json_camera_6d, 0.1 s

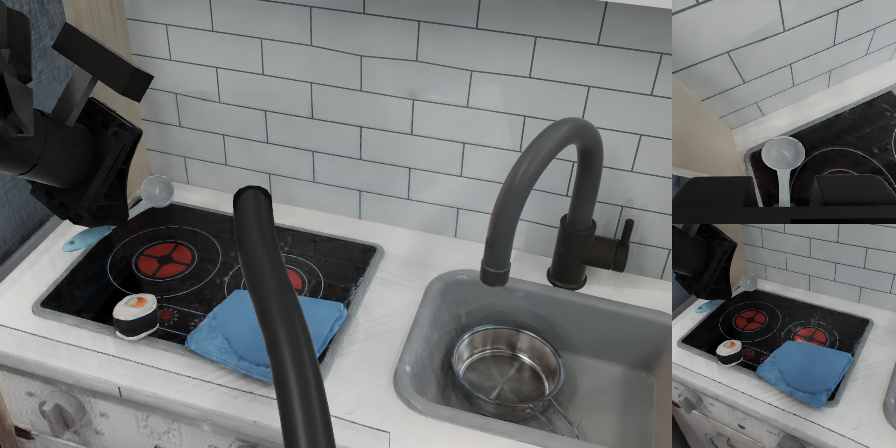R -214 -8 788, 42 14 90, 75 50 -43, 9. Camera 570, 0 -80 -60
{"arm": {"position": [-0.214, -0.008, 0.788], "rotation": [0.514, -0.852, -0.102, 0.749, 0.503, -0.430], "gripper": 0.009}}

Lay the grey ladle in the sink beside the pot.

{"arm": {"position": [-0.184, -0.013, 0.753], "rotation": [0.485, -0.868, -0.106, 0.765, 0.480, -0.430], "gripper": 0.000}}
